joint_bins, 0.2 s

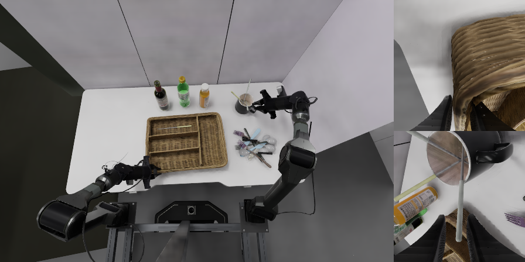R joints -19 120 -98 39 69 17, 468 -343 167, 35 52 -78, -66 -46 -60, 19. L joints -21 81 -19 -68 28 -52, 175 140 68, 15 -52 -84, 99 7 13, 17. Camera 29 -39 1012, 35 -1 -94, -2 -100 1

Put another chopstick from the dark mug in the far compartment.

129 130 127 127 129 129 77 128 128 128 128 128 128 19
